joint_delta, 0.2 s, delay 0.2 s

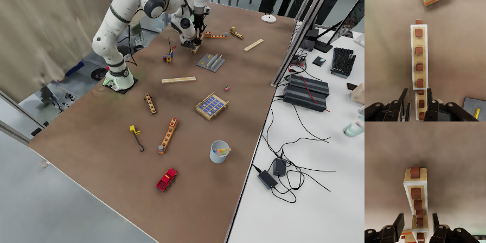R joints 29 44 44 -113 68 184 71, 266 121 64, -7 64 -76, -99 -10 1, 49. L joints -48 -1 -6 -149 -2 147 -148, 259 177 117, 0 0 -100, 99 11 0, 31. Camera 850 -1135 850, -29 50 -82, 87 49 -1

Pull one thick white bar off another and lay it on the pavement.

R503499498501501500493501 L500500500500500500500499
